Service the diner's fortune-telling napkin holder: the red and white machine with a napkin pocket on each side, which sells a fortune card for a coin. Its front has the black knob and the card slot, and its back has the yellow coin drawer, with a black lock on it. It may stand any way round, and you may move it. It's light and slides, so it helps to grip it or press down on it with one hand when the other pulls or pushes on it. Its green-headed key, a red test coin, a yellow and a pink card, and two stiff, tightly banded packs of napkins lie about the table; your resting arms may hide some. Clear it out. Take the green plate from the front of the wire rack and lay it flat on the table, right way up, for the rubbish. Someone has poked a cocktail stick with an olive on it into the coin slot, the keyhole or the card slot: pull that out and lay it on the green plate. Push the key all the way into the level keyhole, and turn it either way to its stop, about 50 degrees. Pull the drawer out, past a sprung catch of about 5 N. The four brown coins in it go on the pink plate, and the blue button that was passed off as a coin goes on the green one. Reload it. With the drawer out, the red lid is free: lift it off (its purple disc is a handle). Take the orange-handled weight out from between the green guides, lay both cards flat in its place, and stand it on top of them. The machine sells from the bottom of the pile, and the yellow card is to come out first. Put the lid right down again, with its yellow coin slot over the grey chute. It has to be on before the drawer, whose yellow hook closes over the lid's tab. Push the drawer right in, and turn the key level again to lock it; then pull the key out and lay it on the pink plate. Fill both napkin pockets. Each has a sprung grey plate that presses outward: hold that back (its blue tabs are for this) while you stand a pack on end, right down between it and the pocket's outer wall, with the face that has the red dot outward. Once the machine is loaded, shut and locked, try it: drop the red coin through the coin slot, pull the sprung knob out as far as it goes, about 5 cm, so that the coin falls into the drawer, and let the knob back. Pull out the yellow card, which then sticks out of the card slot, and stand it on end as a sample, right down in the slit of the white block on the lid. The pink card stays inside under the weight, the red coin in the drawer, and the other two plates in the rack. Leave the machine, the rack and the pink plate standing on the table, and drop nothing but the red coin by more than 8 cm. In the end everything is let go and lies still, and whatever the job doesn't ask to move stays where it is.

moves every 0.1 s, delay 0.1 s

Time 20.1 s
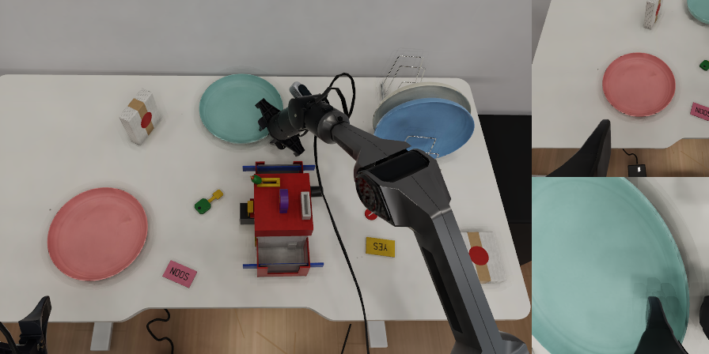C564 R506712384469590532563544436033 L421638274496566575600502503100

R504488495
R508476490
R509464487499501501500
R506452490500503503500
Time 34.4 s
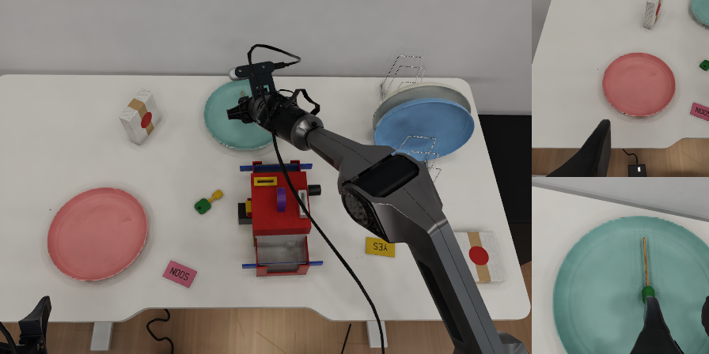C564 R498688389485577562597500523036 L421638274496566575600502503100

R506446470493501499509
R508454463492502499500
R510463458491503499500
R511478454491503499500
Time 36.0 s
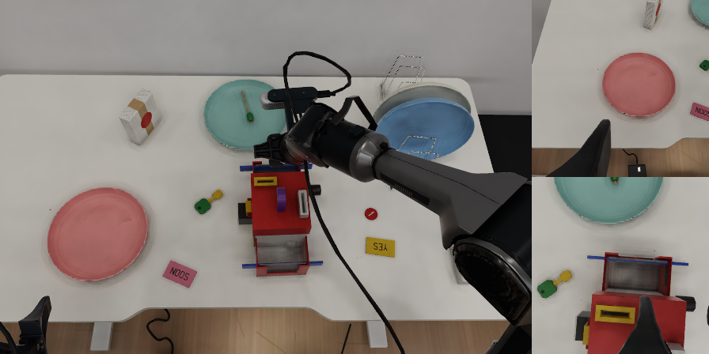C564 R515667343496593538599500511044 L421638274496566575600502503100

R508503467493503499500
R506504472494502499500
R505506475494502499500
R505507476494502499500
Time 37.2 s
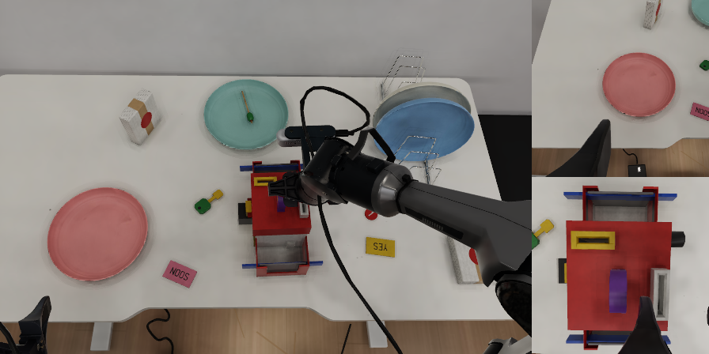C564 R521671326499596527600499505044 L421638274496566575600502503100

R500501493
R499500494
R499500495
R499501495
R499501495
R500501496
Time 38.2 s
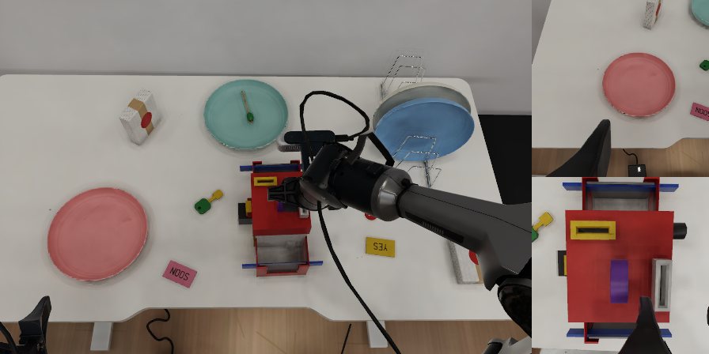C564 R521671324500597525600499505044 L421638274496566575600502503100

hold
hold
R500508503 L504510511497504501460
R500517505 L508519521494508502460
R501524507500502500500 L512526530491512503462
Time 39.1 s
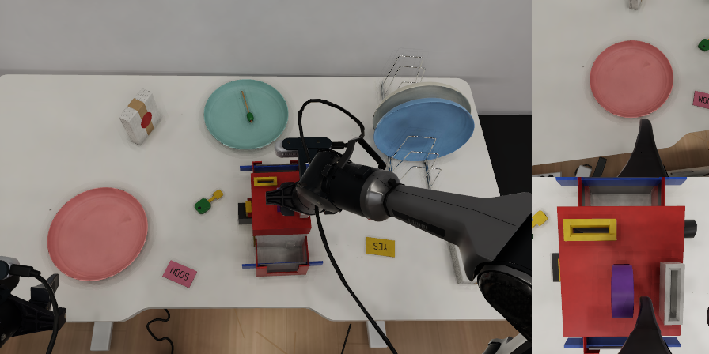C564 R520677324500597524600499503044 L425649286503576565599506488047

R502511506 L512516526496508502500
R502511506 L514518529495508502500
R503512506 L516522534494509502500
R503511505 L511516525497506502500
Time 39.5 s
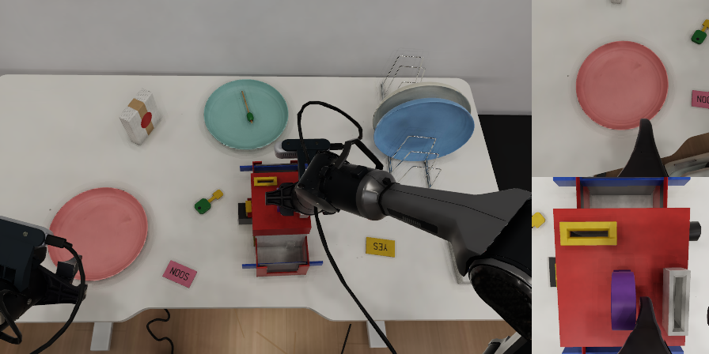C564 R520680325500597525600499503044 L429656297508581558597508476047

R502508504 L512516525497507501500
R501506504 L515519528495508502500
R501506503 L518521533494510502500
R501506503 L515512527497507501500
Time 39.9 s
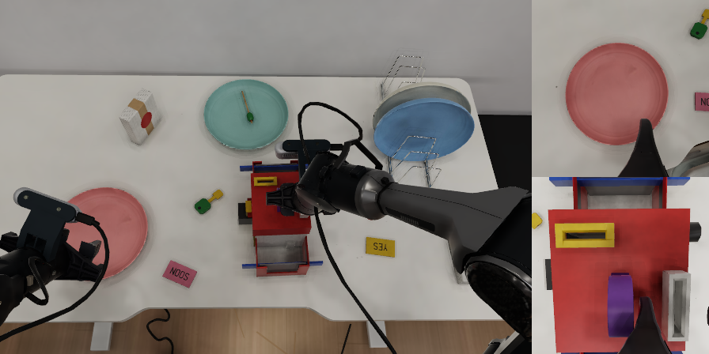C564 R521680326500597525600499503044 L432663304509585552595508469047

R501506503 L516510528498507501500
R501505503 L519513530497507501500
R500503502 L522516535496509501500
L517511526498507501500
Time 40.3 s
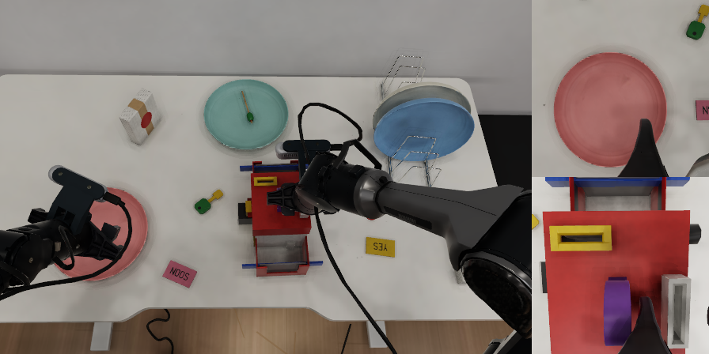C564 R521682326501597525600499503044 L437669312512589545592508460047

R499500500500499500460 L518511526498507501500
R499500500500499500460 L521515527496507501500
R500500500500500500471 L525519531495509502500
R501500499500500499486 L519513523497506501500
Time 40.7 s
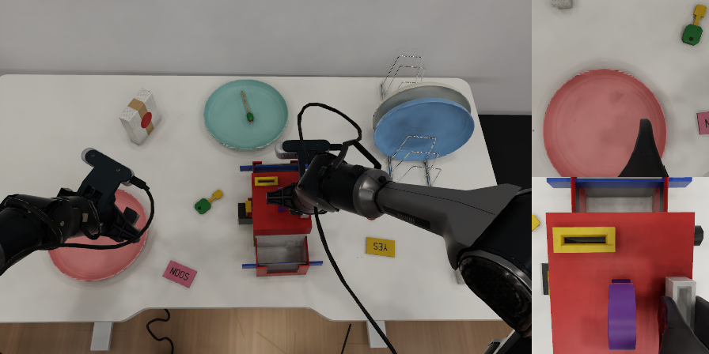C564 R521682327500597525600499503015 L443674320513591538588507452047

R504499503500495499486 L521513522497507501500
R507499507500490499486 L524517523495508502500
R510499510500486499490 L528521526494510502500
R509499508500489499490 L521515518495507501500
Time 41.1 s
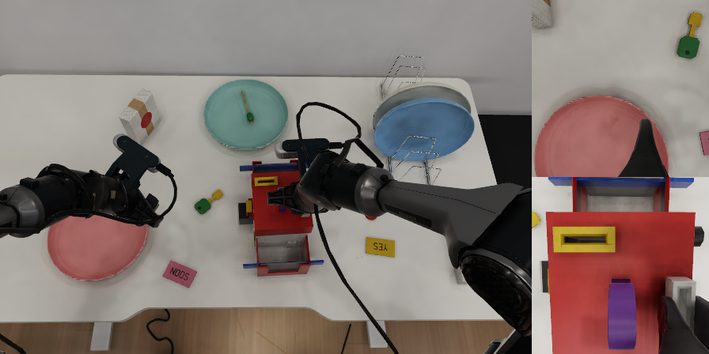C564 R522682328498597525599499510015 L451681330514594532582507443047

R509499509500488499490 L522517513494508502500
R510499510500487500490 L526521512492509503500
R511499511501484499490 L530526514491511504500
R508499508501488499490 L521518509494508503500
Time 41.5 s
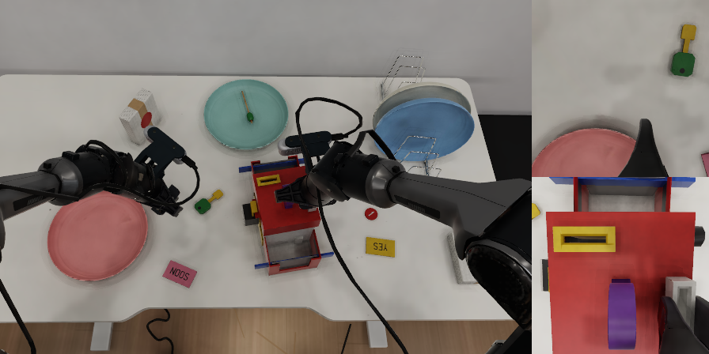C564 R524682330496597524598499520015 L458687335514596525578505437047

R507499509501488500490 L521520504493509503500
R508499510501486500490 L524524501492511504500
R509499511501484499490 L526527500491513505500
R506500508501488499490 L519519499493510504500
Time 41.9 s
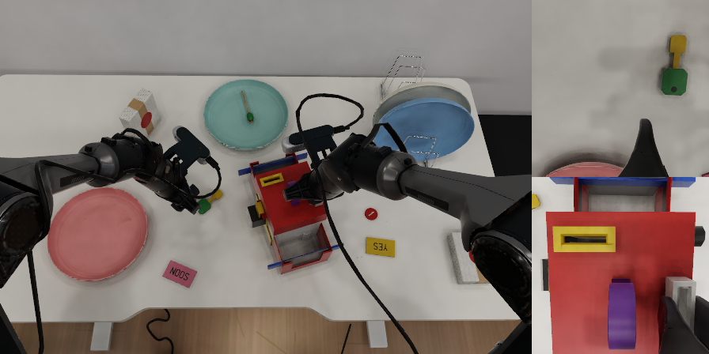C564 R526682332492597523595500532015 L465695337513598516571502429047

R507499511501485499490 L510509498496506502500
R509499514501480499490 L504503498498503501500
R510499517501476499490 L502501498
R509499517501477499490 L502500498
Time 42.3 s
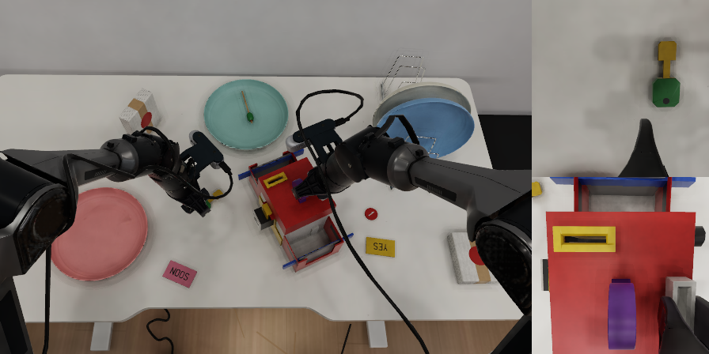C564 R529682336488597521587500550015 L468698337512599512567501426047

R506499513501482499490 L502500498
R504499511501484499490 L502500498
R504499510501484499490
R504499510501483499490
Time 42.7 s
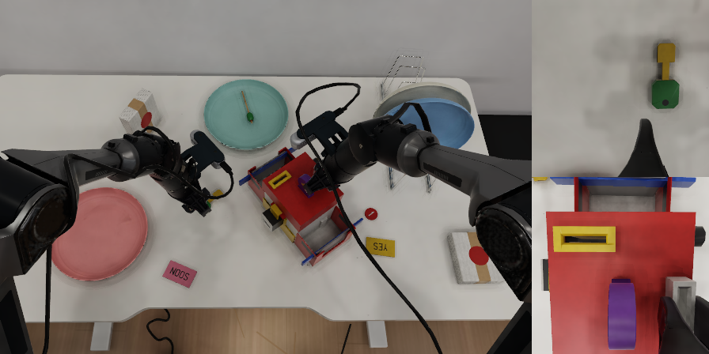C564 R531682339485597519579500562015 L469698337512599512566501425047

R503500508500486499490
R502501507500486499490
R502503507500486500490
R501503504500489500490
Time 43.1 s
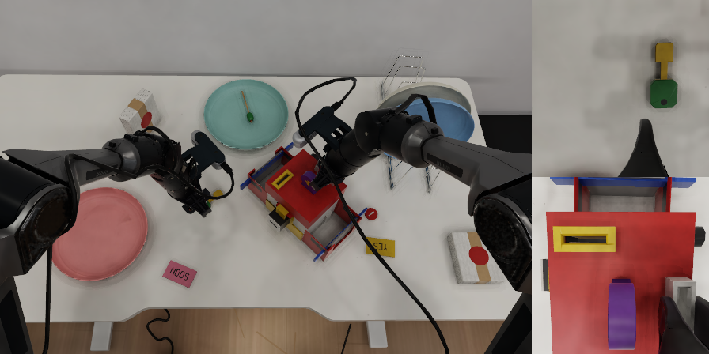C564 R532682341482597517570500571015 L469698337512599511566500425047

R500503502500492499490
R499503500500495499490
R500503500500495499490
R500503500500495499490
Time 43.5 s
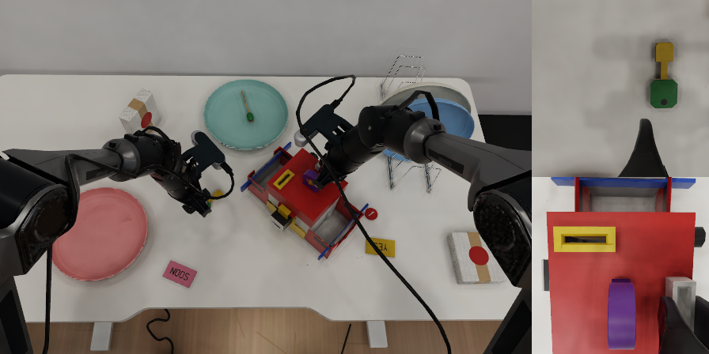C564 R532682342481597517567501574015 L469698337512599511566500425047

R499503500500495499490
R500503500500496499490
R500503500500496499490
R500503499500497499490
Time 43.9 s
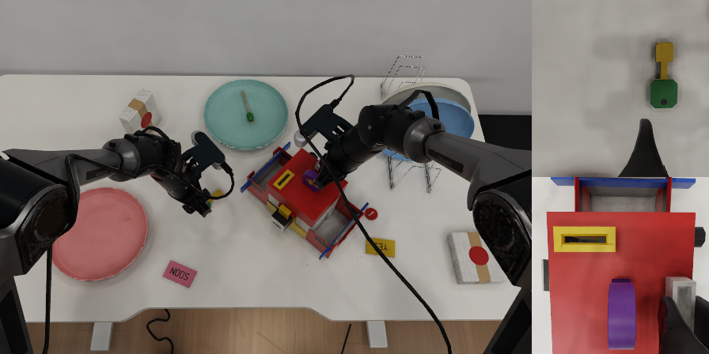C564 R532682342481597516566500575015 L469698337512599511566500425047

R500503499
R500502499
R500502499
R500502499 L502515501
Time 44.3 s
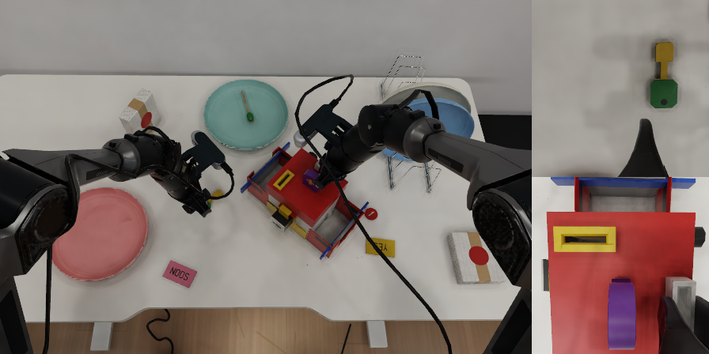C564 R532682342481597517565500576015 L469698337512599511566500425047

R500502499 L504530502
R500502499 L504531501
R501502499 L505529505
R501502499 L506527507502498498500
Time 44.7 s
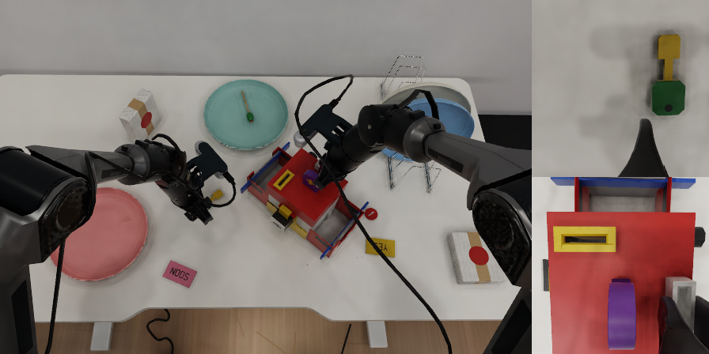C564 R532682342481597517565500576015 L469708336510599508565500424047

R501502499 L506523507503498498500
R500502499 L505518506502498498500
R500502499 L505509506502498499500
R500502499 L504504505
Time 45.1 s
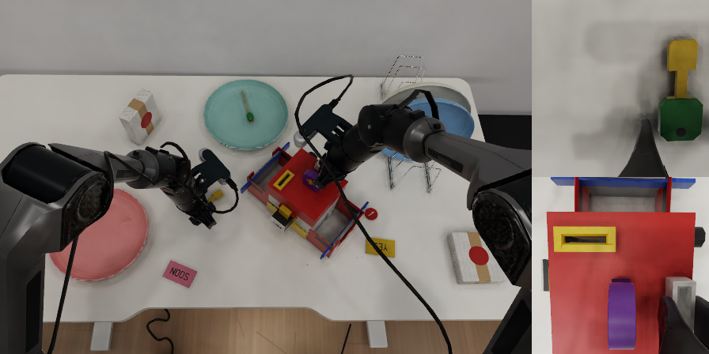C564 R532682342481597517565500576015 L470714337511599509565500424047

R501502499 L502504502
R501502499 L500504501
R501502499 L500504501501499499460
R500502499 L500504501501499499460
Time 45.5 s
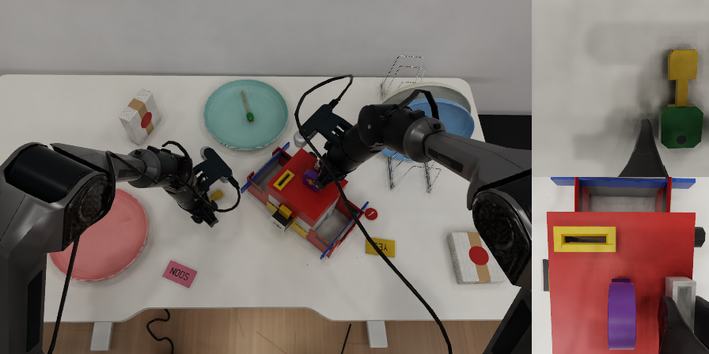C564 R532682342481597517565500576015 L471714338512599510565500424032

R500502499 L498504501501499500469
R500502499 L498504500500499500474
R500502499 L498504499500499500474
R501502499 L498504499500499500474
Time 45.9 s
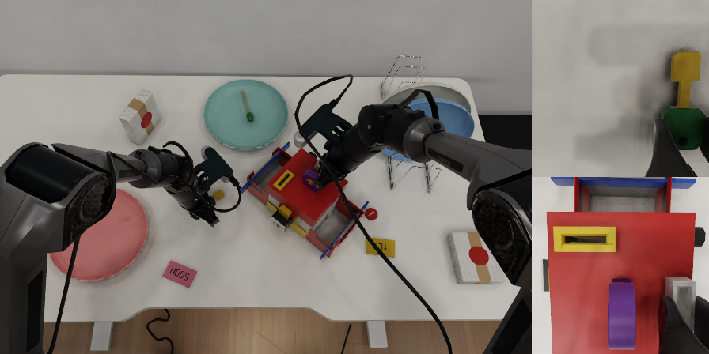C564 R532682342481597517565500576015 L471714338512599511565501424027

R501502499 L498491499
R501502499 L497479499
R500502499 L497468498
R500502499 L497460497
R500502499 L497471495
R501502499 L497484495
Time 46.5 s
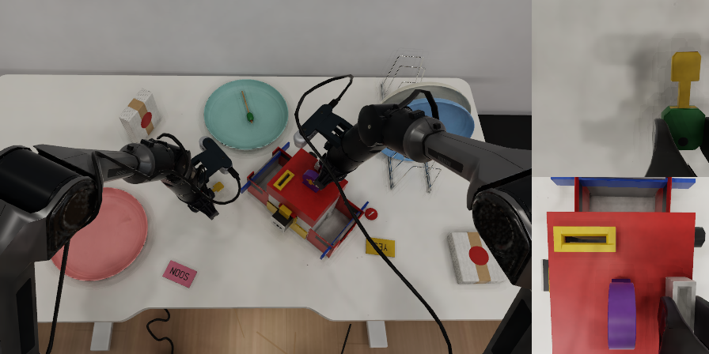C564 R532682343481597517565500576015 L471704339512598512566501424027

R501502499 L498493495
R500502499 L499495496
R500502499 L499495497
R500502499 L499495497
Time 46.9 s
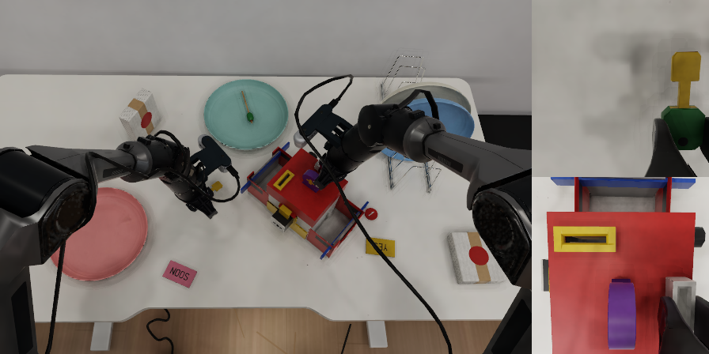C564 R532682343481597517565500576015 L471704339512599512566501425028

R500502499 L499496497
R501502499 L499498497
R501502499 L499499498
R501502499
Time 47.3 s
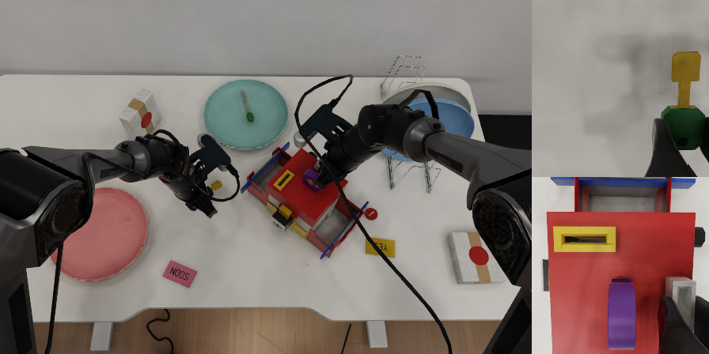C564 R532682343481597517565500576015 L471703338512599512566501425028

R500502499
R500502499
R500502499
R501502499 L509499488500499500490
R501502499 L518497476500497500490
R500502499 L522497472500497499490
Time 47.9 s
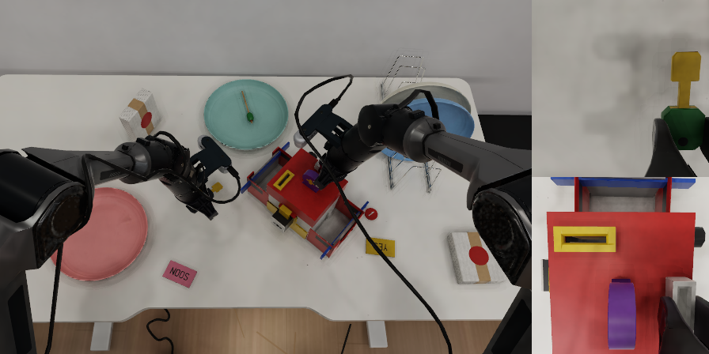C564 R532682343481597517565500576015 L473702334511599510567500425028

R500502499 L524496472500496499490
R501502499 L526495473501496498490
R501502499 L525495475502496498490
R500502499 L526495474502496498490
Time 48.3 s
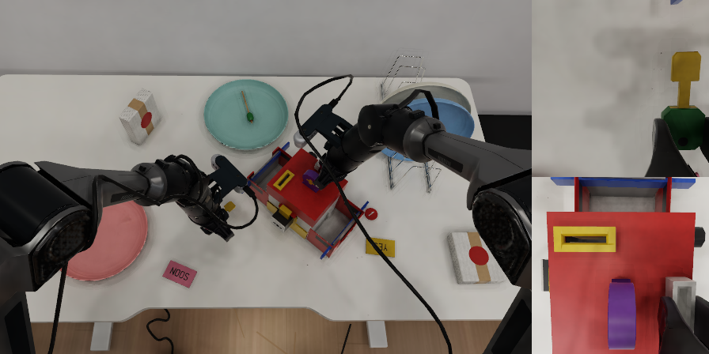C564 R532682343481597517565500576015 L480701324510599509569499427028

R500502499 L527495473502495499490
R500502499 L525495475501495498490
R501502499 L525496475501496498490
R501502499 L523496477501496498490
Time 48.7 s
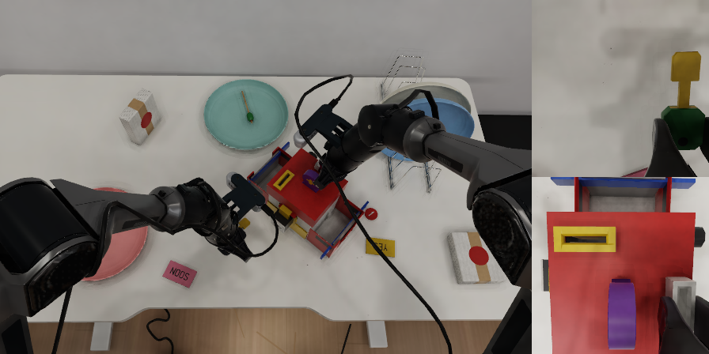C564 R532682343481597517565500576015 L488700315510599510572500430028

R501502499 L521497480501496498490
R500502499 L517497484501497499490
R500502499 L511498490
R500502499 L511500497
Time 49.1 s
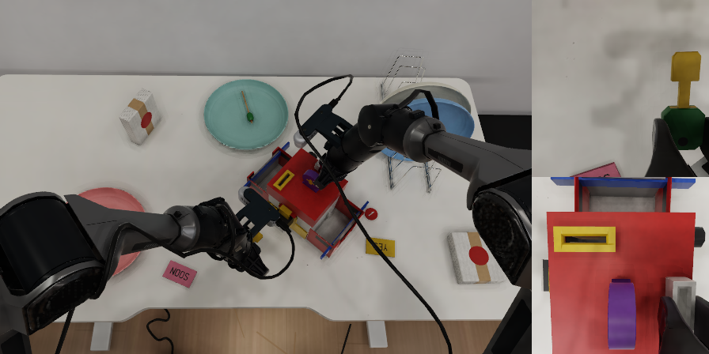C564 R532682343481597517565500576015 L494699308510599511574500433028

R501502499 L511501502
R501502499 L512501505
R500502499 L511503507
R500502499 L509504508
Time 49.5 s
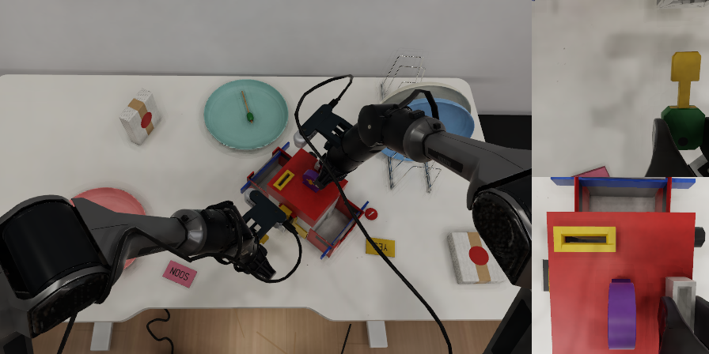C564 R532682343481597517565500576015 L497699308511599512575500433028

R500502499 L508504508500499499490
R501502499 L508504509
R501502499 L507503510
R500502499 L505502508
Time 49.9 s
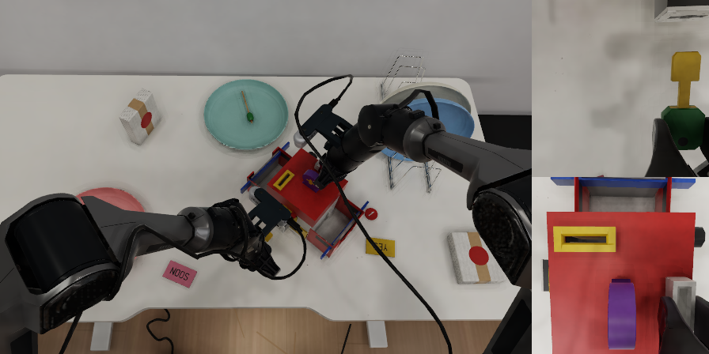C564 R532682343481597517565500576015 L498699309511599512575500433028

R500502499 L503502506
R500502499 L503502505
R501502499 L503502504
R501502499 L502501504
R501502499 L502501504
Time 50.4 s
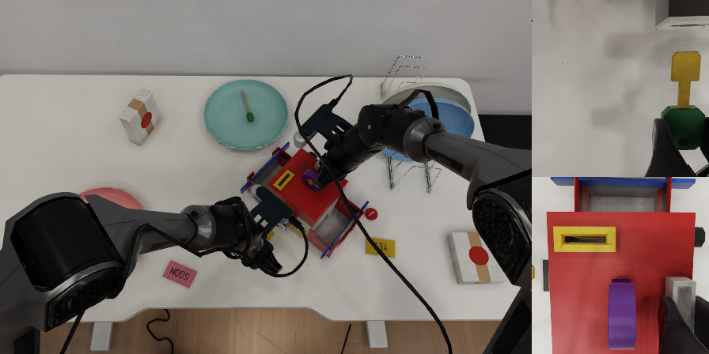C564 R532682343481597517565500576015 L499700310511599512575500434028

R500502499 L502501503
R500502499 L501501502
R500502499
R501502499
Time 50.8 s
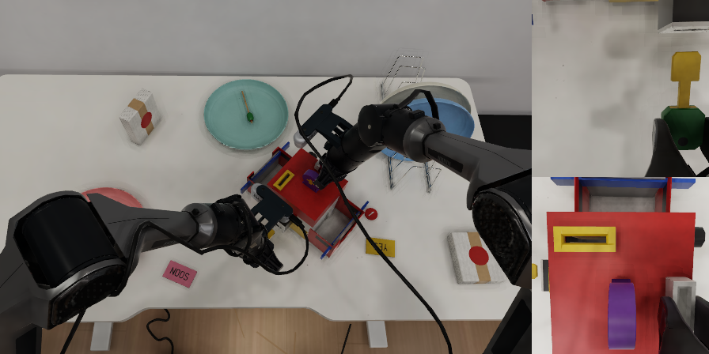C564 R532682343481597517565500576015 L499700311511599512575500434028

R501502499
R500502499 L503499501
R500502499 L506499503501500500490
R500502499 L507498503
R501502499 L507499504
R501502499 L506499504
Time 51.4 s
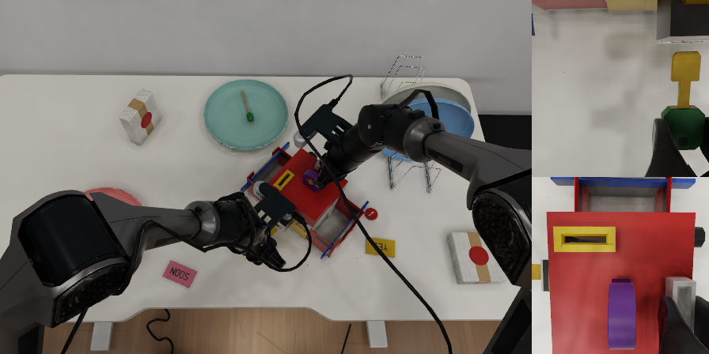C564 R532682343481597517565500576015 L501700312511599512575500434028

R500502499 L505500504
R500502499 L505500505
R500502499 L505500505
R501502499 L505500505
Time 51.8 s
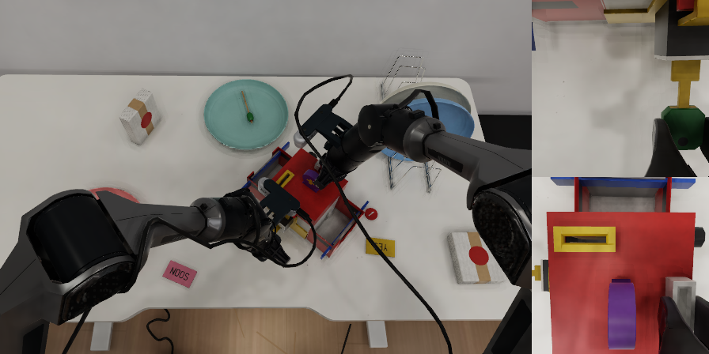C564 R532682343481597517565500576015 L503700314511599512575500434028

R501502499 L505499506
R500502499 L505499506
R500502499 L504499506
R500502499 L505499506
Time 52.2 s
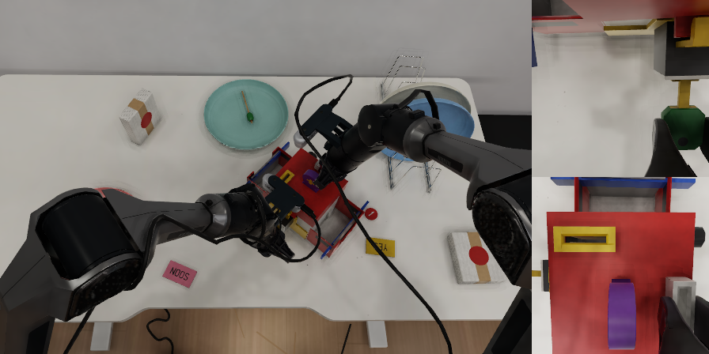C564 R532682343481597517565500576015 L504700316511599512575500434028

R501502499 L505499506
R501502499 L505499506
R501502499 L505499506
R500502499 L506498507
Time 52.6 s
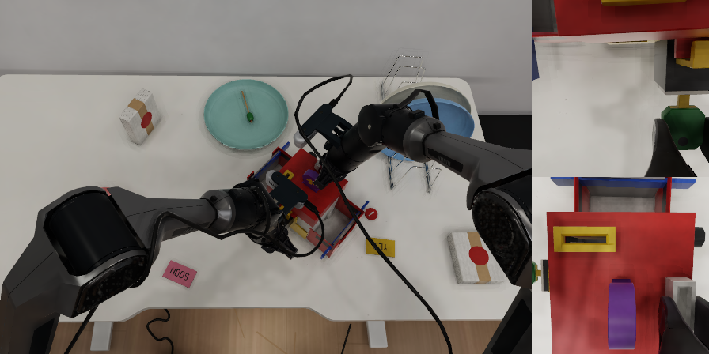C564 R532682343481597517565500576015 L506700317509599511575501434028

R500502498 L508498508
R500502498 L508499508
R501502498 L508499507503501498490
R501502499 L508499507503501497490
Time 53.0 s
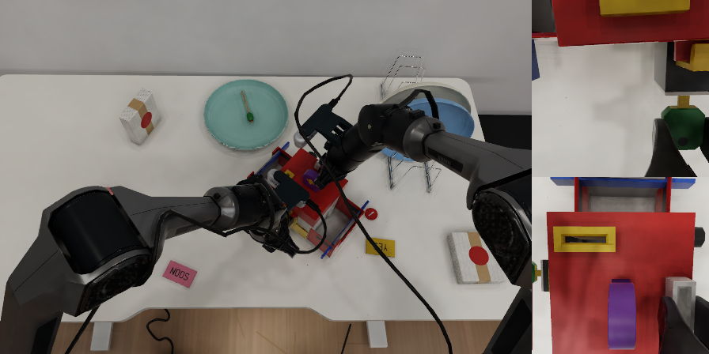C564 R532682343481597517564500577015 L506700317508599510575501434028

R501502498 L507500507503501497490
R501502498 L507500508503500497490
R500502498 L507500508503500497490
R501502498 L507500507503500497490
R501502499 L508499507503501497490
R501502499 L506500505498501491490
R501502498 L505500504493501486490
R500502498 L505500504490501482490
R500502498 L505500503490501481490
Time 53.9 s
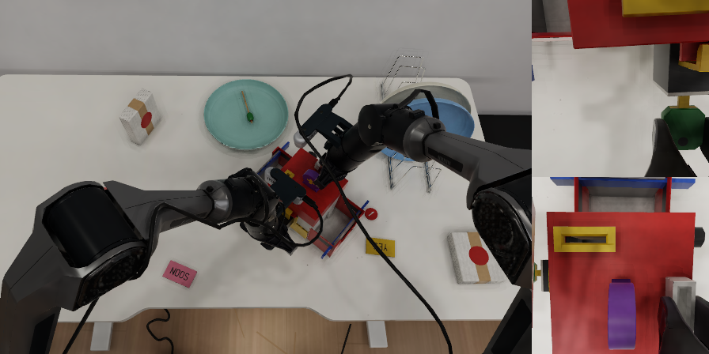C564 R532682343481597517564500577015 L506700317515599503575491434028

R501502498 L505500503490501482490
R501502499 L504500503490501482490
R501502498 L504500503490500483490
R501502498 L504500503490500483490
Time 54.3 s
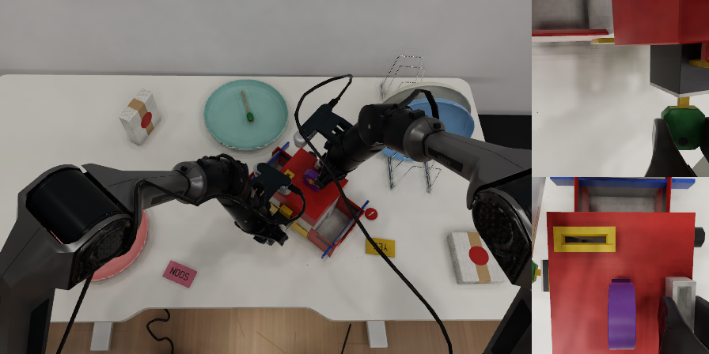C564 R532682343481597517564499577015 L506700317534593488570467437028

R501502498 L504499502489500484490
R501502498 L504499502489500484490
R501502498 L504499502488500484490
R501502498 L503499502488500484490
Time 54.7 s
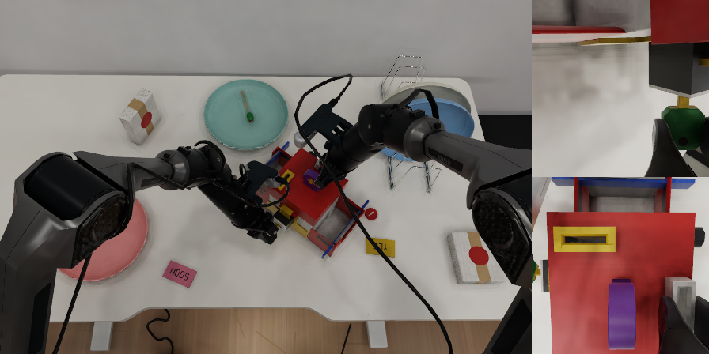C564 R532682343481597517564499577015 L506700317549583476562447443028

R501502498 L503498502488499484490
R500502498 L503498502488499484490
R500502498 L503498502487500484490
R501502498 L503498502487500484490
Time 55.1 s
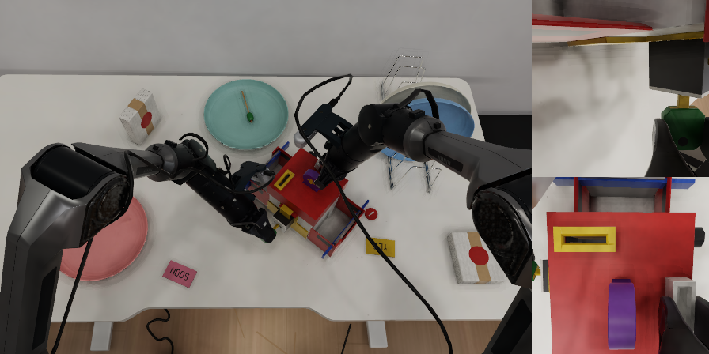C564 R532682343481597517564499577015 L507700317563569464552429452028

R501502498 L503498502492499489490
R501502498 L503498503496498494490
R501502498 L499499499500498499490
R501502498 L496499495501498501490
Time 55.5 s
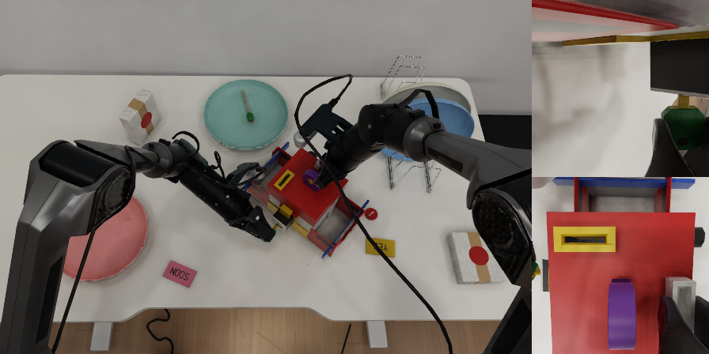C564 R532682343481597517564499577015 L507700317569559459544420459028

R501502498 L493500491502498502490
R500502498 L490500487502499502490
R500502498 L485500481502500502490
R501502498 L479499475
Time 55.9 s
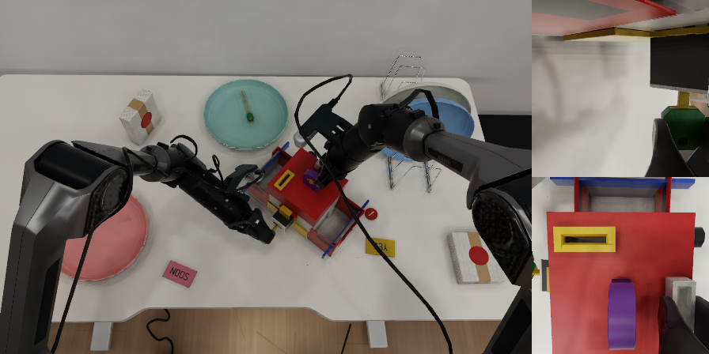C564 R532682343481597517564499577015 L506700316569562463546423456028

R501502498 L474499469499501502490
R501502498 L472499466
R501502498 L473499466499501501490
R501502498 L474499466
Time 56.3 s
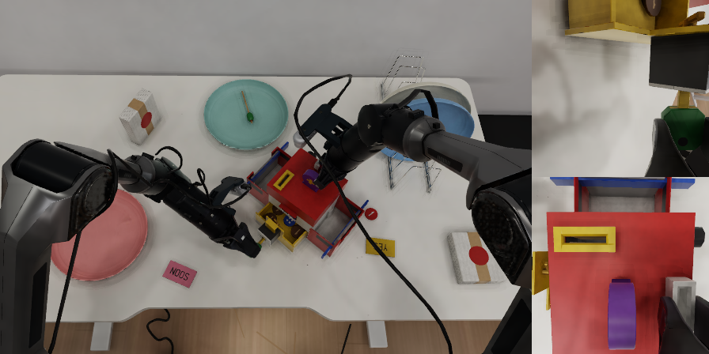C564 R532682343481597517564499577015 L498701308568564464548424456028

R501502498 L482498474
R501502498 L486497478
R501502498 L488496481
R501502498 L487497480
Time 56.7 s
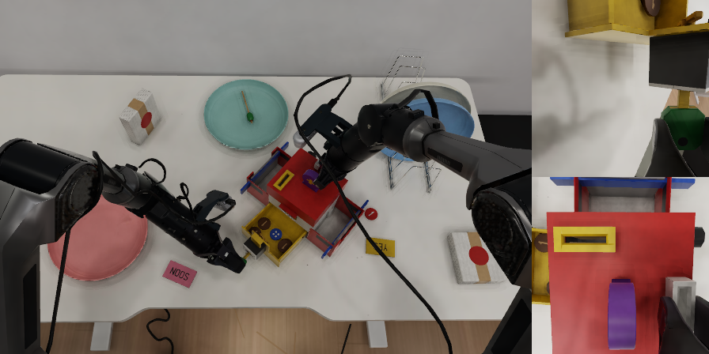C564 R532682343481597517564499577015 L491702301567564464548425455028

R501502498 L491496483
R501502498 L493497484
R501502498 L493497485
R501502498 L493497485
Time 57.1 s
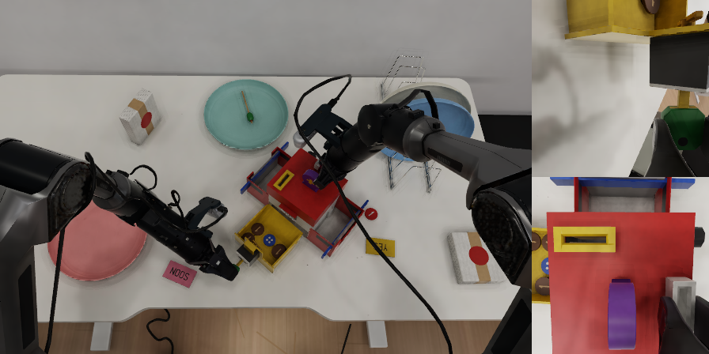C564 R532682343481597517564499577015 L489702299567564464548425455028

R501502498 L493496485
R501502498 L493496485
R501502498 L493496485
R501502498 L494497486
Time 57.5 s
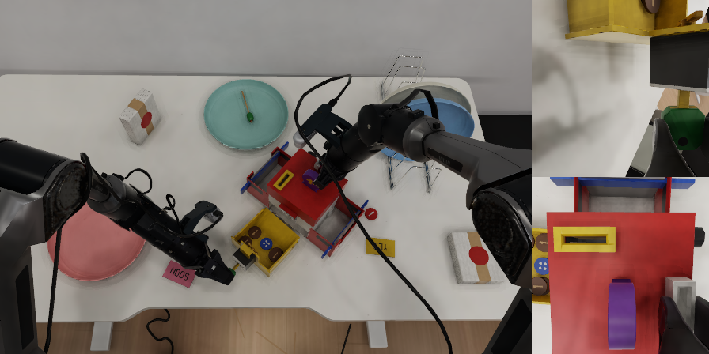C564 R532682343481597517564499577015 L487702297567564464548425455028

R501502498 L496497488
R501502498 L498496490
R501502498 L499496491
R501502498 L499496491
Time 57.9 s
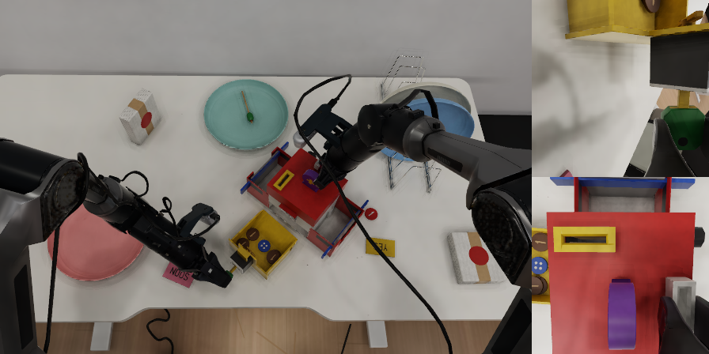C564 R532682343481597517564499577015 L486702296568564464548425455028

R501502498 L499496491
R501502498 L499497492
R501502498 L500497495
R501502498 L501498498
